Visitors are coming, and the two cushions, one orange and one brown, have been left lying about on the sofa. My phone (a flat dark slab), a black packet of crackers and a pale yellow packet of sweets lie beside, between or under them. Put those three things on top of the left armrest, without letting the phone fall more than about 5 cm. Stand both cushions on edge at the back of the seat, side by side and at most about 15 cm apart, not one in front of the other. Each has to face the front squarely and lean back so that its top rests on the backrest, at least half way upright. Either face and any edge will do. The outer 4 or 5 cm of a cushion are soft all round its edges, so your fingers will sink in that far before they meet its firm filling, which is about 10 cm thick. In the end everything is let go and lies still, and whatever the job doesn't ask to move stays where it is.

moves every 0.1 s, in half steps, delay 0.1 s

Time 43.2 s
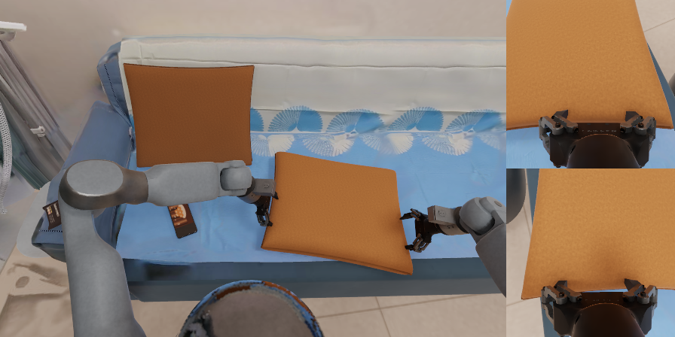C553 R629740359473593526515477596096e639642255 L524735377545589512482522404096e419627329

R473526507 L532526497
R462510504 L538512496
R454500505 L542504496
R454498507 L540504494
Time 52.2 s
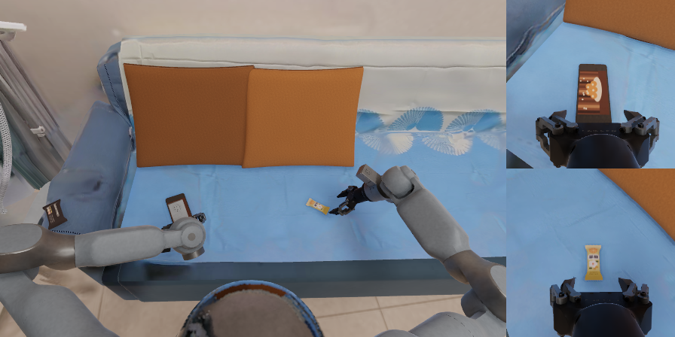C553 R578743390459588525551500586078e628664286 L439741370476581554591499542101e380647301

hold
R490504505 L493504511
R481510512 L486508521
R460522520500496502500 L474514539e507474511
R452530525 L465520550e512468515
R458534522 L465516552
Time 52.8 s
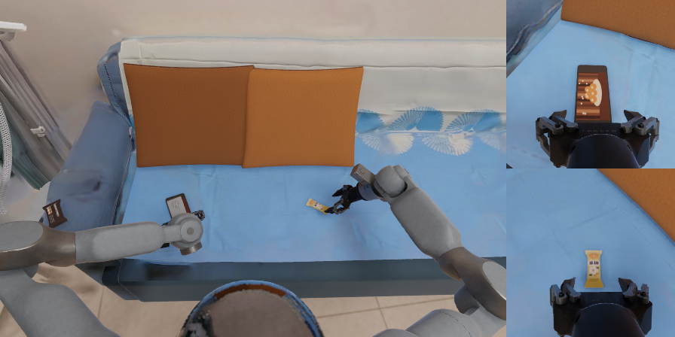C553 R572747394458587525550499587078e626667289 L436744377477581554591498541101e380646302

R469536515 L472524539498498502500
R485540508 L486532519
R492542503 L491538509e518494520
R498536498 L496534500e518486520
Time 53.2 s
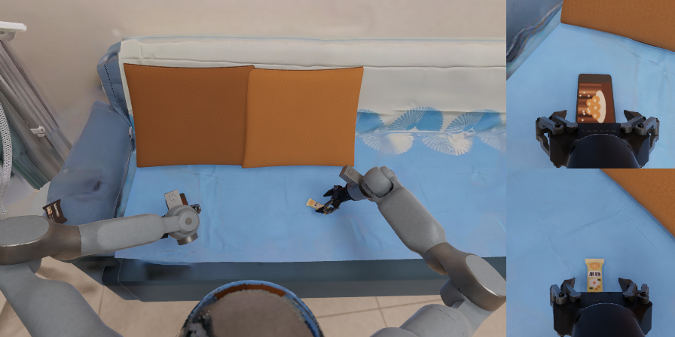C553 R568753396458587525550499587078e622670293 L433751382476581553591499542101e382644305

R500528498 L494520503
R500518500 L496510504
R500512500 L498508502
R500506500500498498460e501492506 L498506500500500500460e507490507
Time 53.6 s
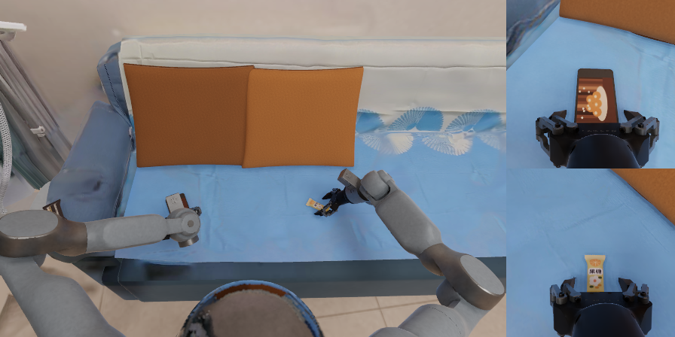C553 R568757396458587525550500587078e621671293 L432753382476581553591499542101e384643307

R500504500500498498460e501490506 L500502498500500500460e507488507
R504506500500500498460 L500502498500500500460
R506508495498500498460 L499508490498500500460
R506508495498500498463 L497506492498500500460
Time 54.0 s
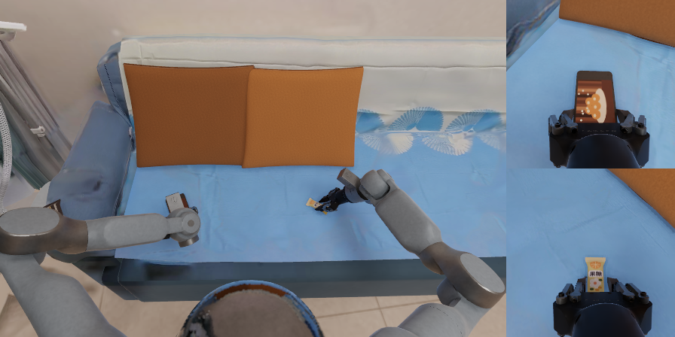C553 R567756396458587525549499587036e621671294 L432753383476581554591499542076e385642308

R506508495498500498467 L497506492498500500460
R506508495500500498467 L497506492
R504508496500502498467 L497506492
R504508496 L497506492
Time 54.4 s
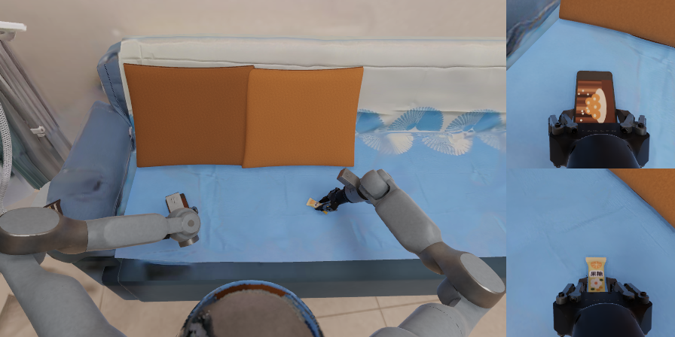C553 R567756396458587525549499587033e621671293 L432753383476581554591499542076e385642308

R504508496 L497506492
R504508496 L497506492
R504508496 L497506492
R504508496 L497506492
R504508496 L497506492
R504508496 L497506492
R504508496 L497506492
R500486496 L495478492
R494462497498500502490 L495452492
R468430505498514504490 L486402505502494500490
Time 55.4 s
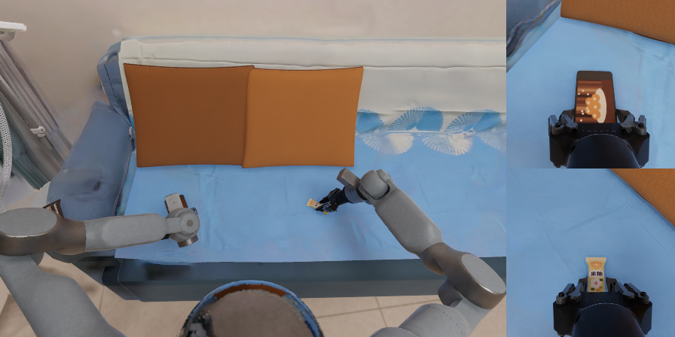C553 R567755395458588524550500587033e622669293 L431751381476582552591500542076e384640306

R447412513500528504490 L479368514504490500490
R423418510503534506490 L460360520506488499490
R434434505500538498490 L445370517506486499490
R438450500495546494490e481342550 L423384518504484500490
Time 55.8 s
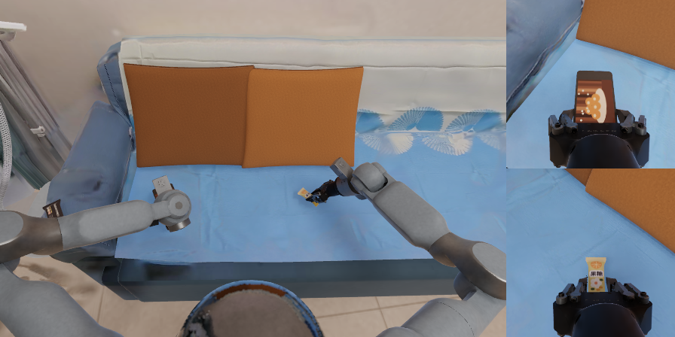C553 R554740398458585532566504575033e624656296 L424729381471582550587501549076e379632299

R434452499495550494490e469384549 L412392521504484500490
R425462495497552494490e463432548 L394408523506480499490
R421472492497550494490e457468553 L386418521506478499490
R412484489496546496490 L377434518504478500490
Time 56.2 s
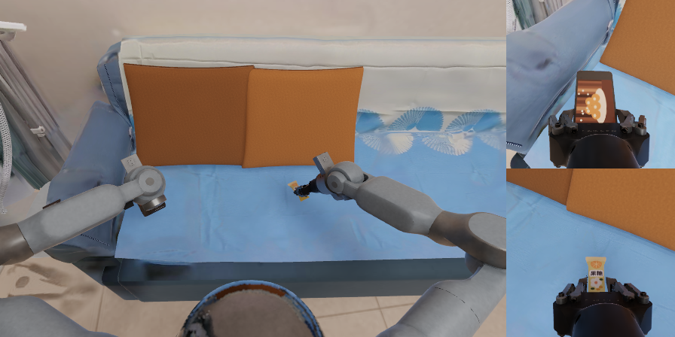C553 R541733399476587544591504542033e618638306 L403709383465582546580501561076e372627286

R411490493498542498490 L374440523504478500490e484490457
R415502494500540498490 L367454519502478500490e486492465
R417514490498540498490 L365460519504480502490
R416528488498540498490 L363476516504482500490
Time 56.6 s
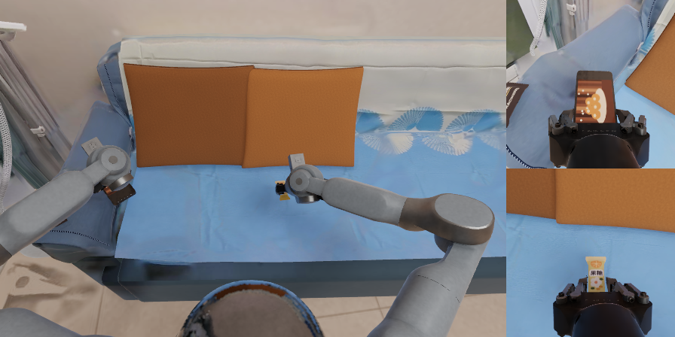C553 R527732398491588547599503513033e607639317 L381702386460582541572500570076e369627279

R423540492500542498490 L363484518502482500490
R432564487500540498490 L361504516502484502490
R438578486498538498490 L365520515502488502490
R463578488498522496490 L406546503500492500490
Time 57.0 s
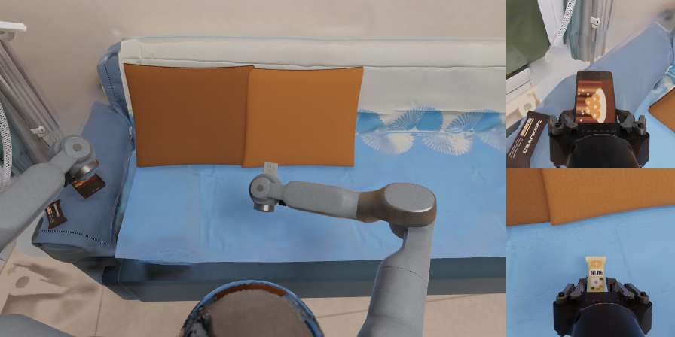C553 R512744396510588547598501478033e587647329 L352703390456581538564499576076e367629276

R479566494500508496490 L444550502
R498546500 L480540500
R498532500 L490524499
R500518502 L496510502
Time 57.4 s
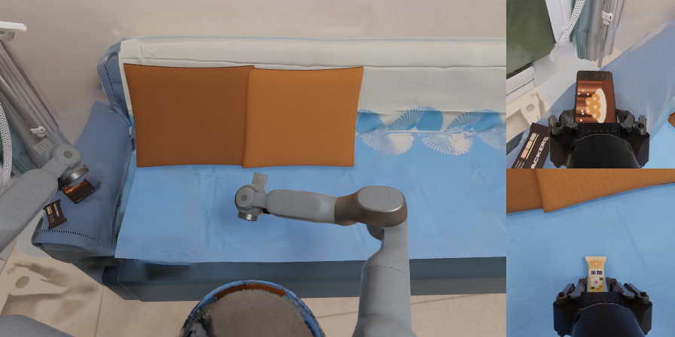C553 R509753395513588547597499475033e579654331 L345711390455581537563499578076e367631276

R498512500 L496506502
R496506500 L496498504
R496502502 L498496504
L498494504
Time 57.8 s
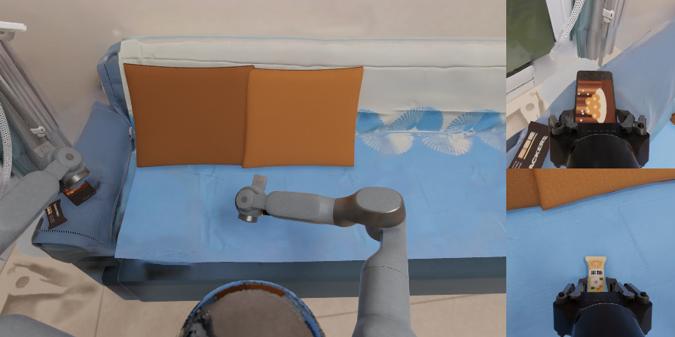C553 R510755395513588546597499475033e579655331 L345713390455581537563499578076e367631276

L498494504
L498494504
L498494504
L498494504
L500494504
L500496504
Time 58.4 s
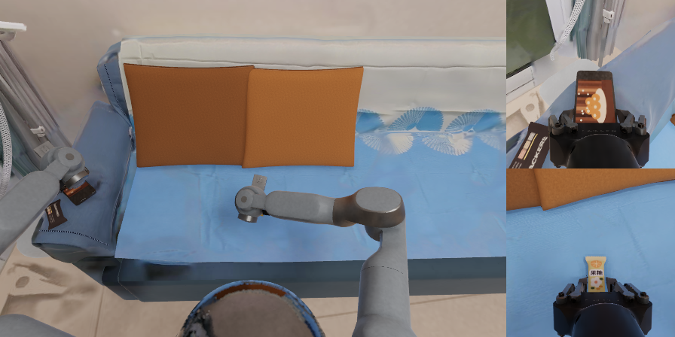C553 R509755396513588547597499475034e579655331 L345712390455581537563499578076e367631276

L500496502
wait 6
R500502500 L500502500
R500506500 L500504500
R500504500500500500522 L500506500500500500522
R502502498500500500522 L500506500498500500522
R502500500500500500519 L500506498498500500520
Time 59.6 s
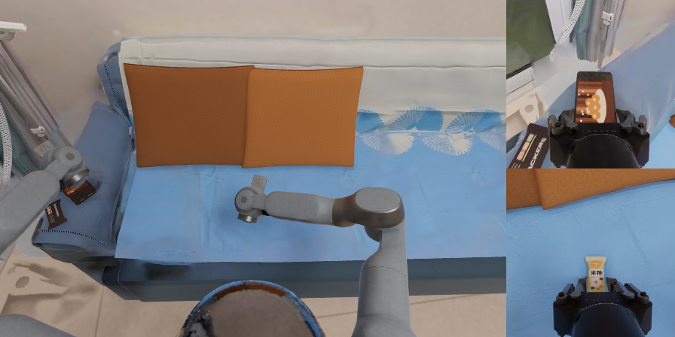C553 R509755396513588547597499475042e579655331 L345712391454581538563499578084e367631277

R502502498500500500506 L502506498498500500507
L502508496
L502508496
L502508496
L502508496
R502486500 L502492496
R502470500 L502476498
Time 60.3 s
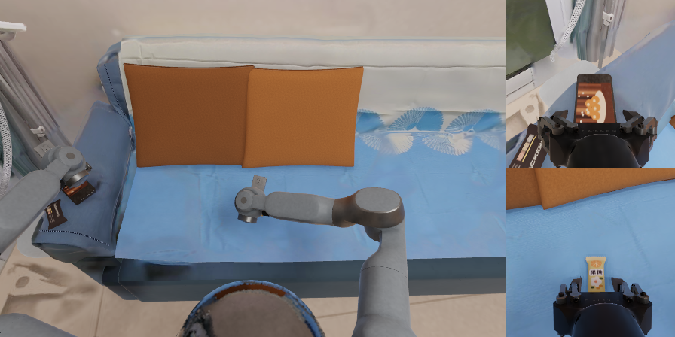C553 R509755395513588546597499475054e579654331 L344712390454581537563500578098e367631277

R500444504 L520456500
R500428504 L536450498
R508392503506496501500 L588458499502508498500
R518364500508492501500 L628470497504516500500
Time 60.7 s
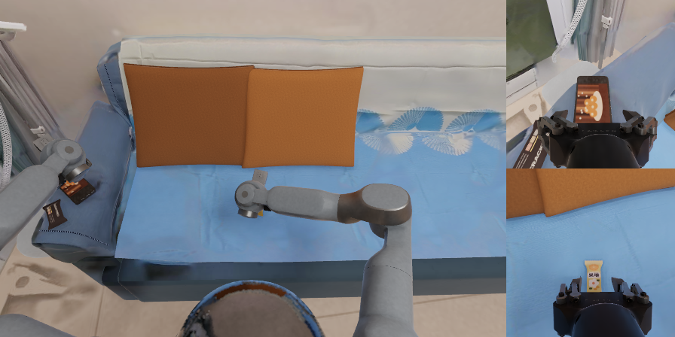C553 R510745394513588547597499475054e582649331 L350704389454581537563500578098e367629276

R534354497512488501500 L652488495504524500500
R543358492516486502500 L652498493502528500500
R564372482516484500540 L648506491502530502480
R578380476518482500540 L648508493502532502480
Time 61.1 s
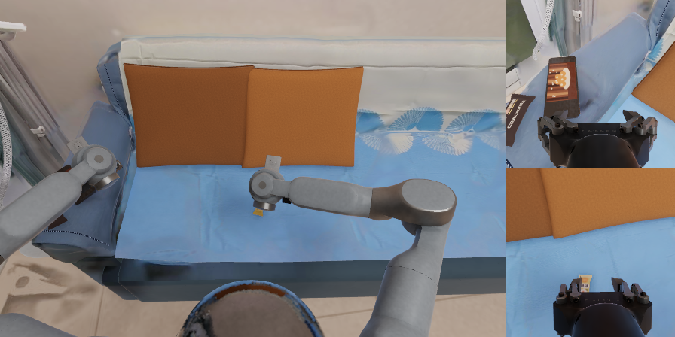C553 R518718393508584554599501484060e597637323 L378702388460580545574498568095e368628277

R596398470518482500537 L650516489502534500486
R605410465518482500518 L648520489502536500500
R615428460518482502507 L645526488502538502500
R620440458518482502500 L645528488502538502500
